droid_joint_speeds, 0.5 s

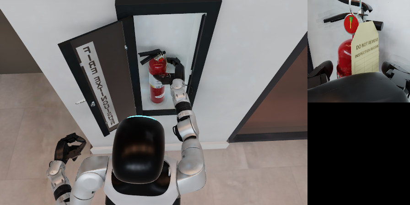R joints -66 -10 18 62 24 12 -18, 491 -26 952, 43 89 -14, 90 -43 7, 85, tips -17 34 134, -19 133 128, -48 46 58. L joints 32 23 28 3 -32 -11 -36, 156 254 871, 40 -91 1, 91 40 3, 0, tips -1 79 122, 0 84 127, 45 45 60. Camera -153 -46 1743, 51 4 -86, 8 -100 0

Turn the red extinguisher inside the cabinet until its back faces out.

[0.00, 0.00, 0.00, -0.01, 0.00, 0.02, -0.01, 0.00, 0.000, -0.003, -0.001, 0.000, 0.002, 0.000, 0.000, 0.000, 0.000, 0.00, 0.00, 0.00, 0.00, 0.00, 0.00, 0.00, 1.00, 0.000, 0.000, 0.000, 0.000, 0.000, 0.000, 0.000, 0.000, 0.000]
